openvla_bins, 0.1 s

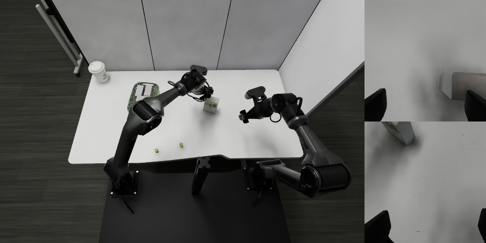R 301 -34 847, -14 9 99, 94 -31 16, 88. L 86 -149 973, 14 8 99, 96 25 -16, 79. Camera 934, -1 -48 -88

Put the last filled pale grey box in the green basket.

128 128 128 128 128 128 227 133 130 129 129 129 129 208
